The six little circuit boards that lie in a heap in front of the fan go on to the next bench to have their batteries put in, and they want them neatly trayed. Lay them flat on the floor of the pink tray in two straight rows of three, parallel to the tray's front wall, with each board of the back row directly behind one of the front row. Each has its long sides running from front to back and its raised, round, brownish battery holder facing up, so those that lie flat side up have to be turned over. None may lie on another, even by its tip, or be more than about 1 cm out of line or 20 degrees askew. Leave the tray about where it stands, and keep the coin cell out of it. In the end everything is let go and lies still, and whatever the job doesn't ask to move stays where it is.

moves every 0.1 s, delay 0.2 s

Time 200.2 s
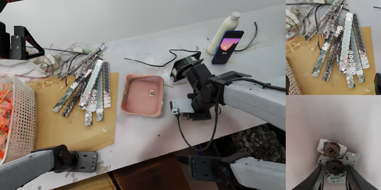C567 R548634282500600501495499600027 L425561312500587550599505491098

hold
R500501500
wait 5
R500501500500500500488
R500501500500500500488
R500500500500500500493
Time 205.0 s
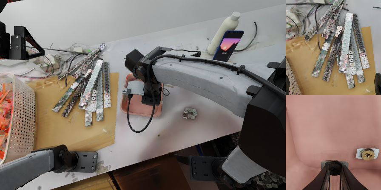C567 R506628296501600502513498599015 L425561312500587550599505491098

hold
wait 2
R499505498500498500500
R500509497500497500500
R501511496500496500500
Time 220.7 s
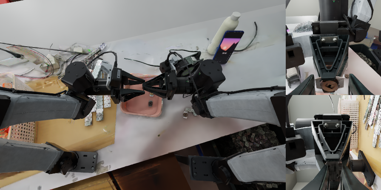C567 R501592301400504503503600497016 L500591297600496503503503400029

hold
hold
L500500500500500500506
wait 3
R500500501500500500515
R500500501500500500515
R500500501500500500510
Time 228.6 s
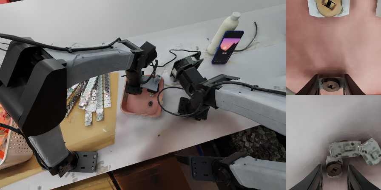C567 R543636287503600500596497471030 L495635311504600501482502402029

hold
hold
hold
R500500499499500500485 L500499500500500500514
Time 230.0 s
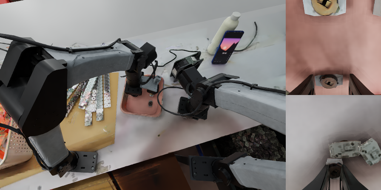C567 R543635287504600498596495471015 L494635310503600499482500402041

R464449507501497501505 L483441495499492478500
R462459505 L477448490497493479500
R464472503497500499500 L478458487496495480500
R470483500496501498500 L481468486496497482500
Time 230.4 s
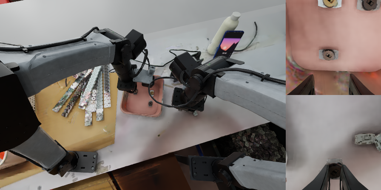C567 R531619293501600504597499477015 L489619310521598502492503400040

R468488501497501498500 L480472485496498482510
R464489505498501499500 L479471485497498481510
R463490507 L480470486498498482506
R462496508499501500500 L479470485499498481500
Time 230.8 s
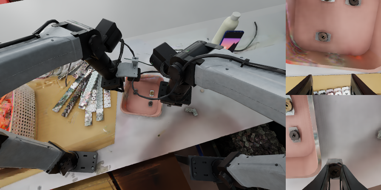C567 R519615295503600501598497480015 L481611307536593499499499400049

R462501507499501500500 L478472484499498481500
R464504507499500500500 L478475484498498481500
R467511506 L478476484499499481500
R472514506500500501500 L481478485499500482500
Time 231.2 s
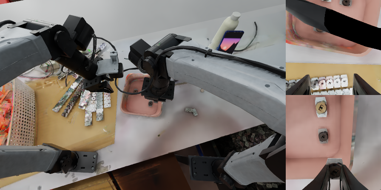C567 R506617298504600500598496482015 L471603304549587501506497400049

R476515505 L484480484500500484500
R477513507 L488482486500501485500
R481507507502501503500 L494485488501502488500
R485506506503501503500 L496486489501502489500
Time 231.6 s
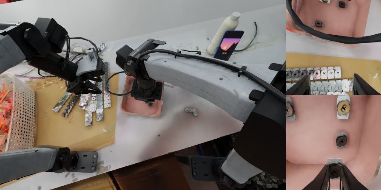C567 R500623299506600498598493484015 L463599302560580501510494401049

R489506505502500503500 L497487490501501489500
R490507504502500503500 L496488491501500490500
R492509503 L496488492501500490500
R493510502 L497488493502500491500
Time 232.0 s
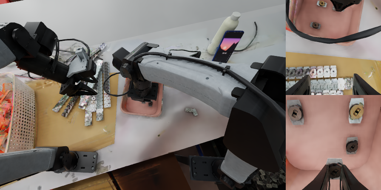C567 R497625300505600499599495484015 L460597300565576501510492401049

R494511500 L497488493502500491500
R495512499 L497489493501499491500
R496509499500499501500 L498489493501500492500
R496506499 L501490494502500493500
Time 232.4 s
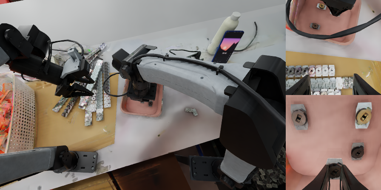C567 R496628301504600500599496484015 L458596299569572502511491401049

R497503499 L503491495502501494500
R497503499 L503492496502500495500
R498503498 L502492497502500496500
R498503498 L502492497501500496500
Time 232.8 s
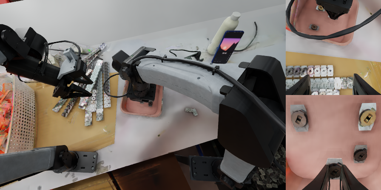C567 R496628301504600500599496484015 L458595298571571501511491401049

R499502498 L502493498501500496500
R498501499 L502495498
R499501500 L501497499
hold
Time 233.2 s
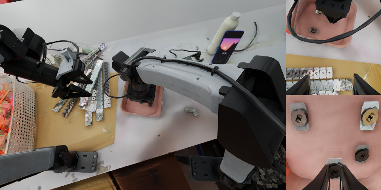C567 R495629301503600500599497484015 L458594298573568502511491401049

hold
hold
hold
R501505500
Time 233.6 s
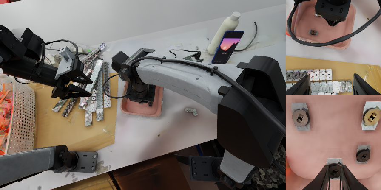C567 R495629301503600500599497485015 L458593297574567502510492401049

R501509500
R500510501
R499509502
R499507503
R499506502
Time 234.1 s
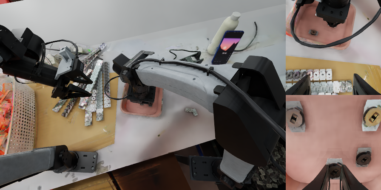C567 R495632301504600499599496485015 L458593297574567502510492401049

R499506502
R499506502
R500505502
R500503501
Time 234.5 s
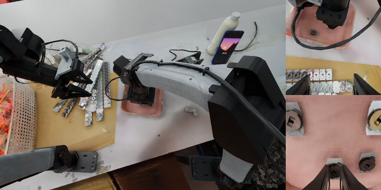C567 R495634301503600500599497485015 L458593297574567502510492401049

hold
hold
hold
R500500501500500500516
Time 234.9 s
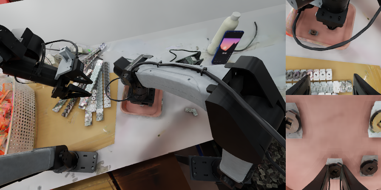C567 R495635301503600500599497485015 L458593297574567502510492401049

R500500501500500500516
R500500501500500500511
hold
hold
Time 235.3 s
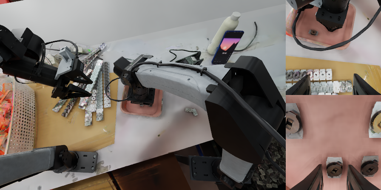C567 R495635301503600500599497485030 L458593297574567502510492401049

hold
R500494501
R501489500
R503479500500494500500
R505469500501487500500
R512459499501479501500
R519451498502474501500
R528450498502472502500
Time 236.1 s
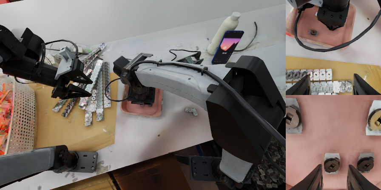C567 R496633300505600498600495494030 L458593297574567502510492401049

R534455497502471502500
R540466494501470501500
R543475490500469499500
R543482490500468499500
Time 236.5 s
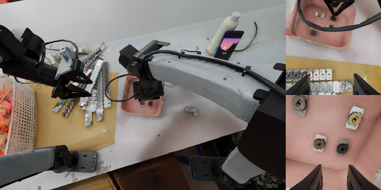C567 R504620299502600501598498519030 L458593297574567502510492401049

R542484491501467500500
R541487492501467500500
R540489493501467501500
R539493494502467501500
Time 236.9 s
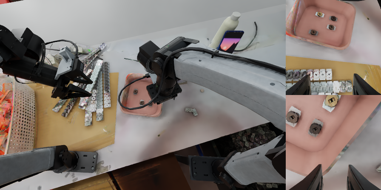C567 R517618295503600500589498546030 L458593297574568502510492401049

R539496494502467501500
R537500495503467502500
R535502497503467502500
R533506498504466502500
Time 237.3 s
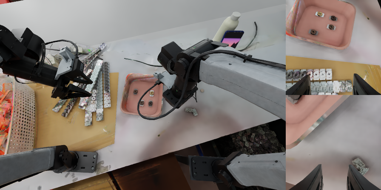C567 R530619291503600498573499569030 L458593297574568502510492401049

R529508499504467502500
R519505501504474502500
R514505503504477503500
R510506504505480503500
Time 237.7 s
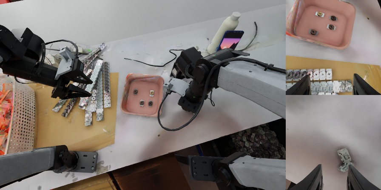C567 R541623287503600497551501586030 L458593297574568502510492401049

R511507502504482502500
R508506502504484502500
R505502504504488502500
R504501503504489502500
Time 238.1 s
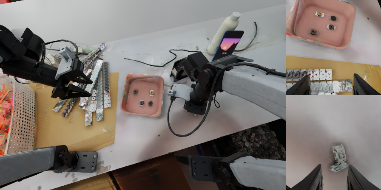C567 R545627287502600498536501593030 L458593297574568502510492401049

R503501503504490502500
R503503502503489502500
R502503502503489502500
R502504502503489502500
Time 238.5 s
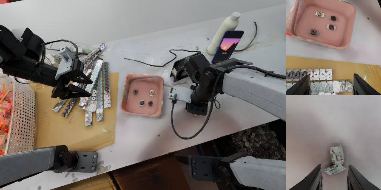C567 R546629287501600499527501596030 L458593297574568502510492401049

R501502502503492501500
R501500501502495501500
R500497502502497501500
R501497501
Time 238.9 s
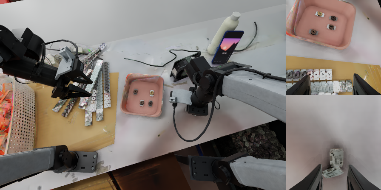C567 R547631287501600500519499598030 L458593297574568502510492401049

R501497500
R501497500
R501497500
R501497500
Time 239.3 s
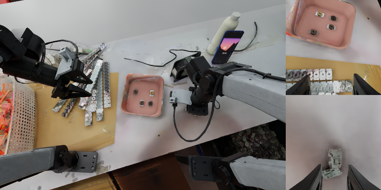C567 R547631287500600501517499598030 L458593297574568502510492401049

R500497500
hold
hold
hold
